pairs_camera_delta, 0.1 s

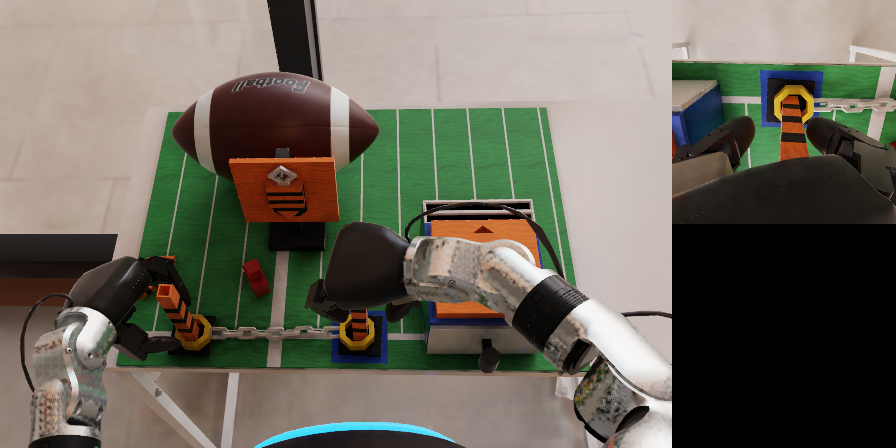R 31 96 737, 6 53 85, -100 2 6, 40, tips -14 59 130, -15 108 127, -48 44 59. L -183 110 768, 56 49 67, 9 -84 53, 36, tips 10 64 125, 11 109 132, 47 44 55. Camera 757, -5 -52 -85

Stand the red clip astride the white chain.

R: position x=-2 y=+0 z=-1 rotation rx=+0.1 ry=-0.2 rz=-0.1 grip=+6 index index_x=+0 index_y=+0 index_z=+0 middle middle_x=+0 middle_y=+0 middle_z=+0 | L: position x=+1 y=+0 z=+0 rotation rx=+0.1 ry=+0.1 rz=+0.1 grip=+8 index index_x=+0 index_y=+0 index_z=+0
